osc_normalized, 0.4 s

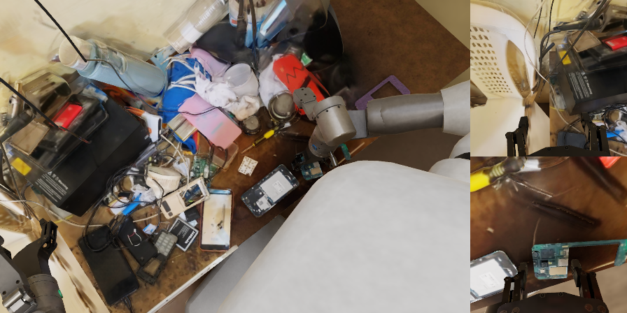R 175 -293 24, -1 0 -100, -53 -85 0, 59. L 463 224 235, 79 -11 -60, -15 -99 -1, 72. Camera 133 38 940, 20 -23 -95, -76 -65 0

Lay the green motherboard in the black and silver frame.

[-0.003, -0.004, -0.035, 0.000, 0.000, 0.000, -0.59, 0.000, 0.000, 0.000, 0.000, 0.000, 0.000, -1.00]
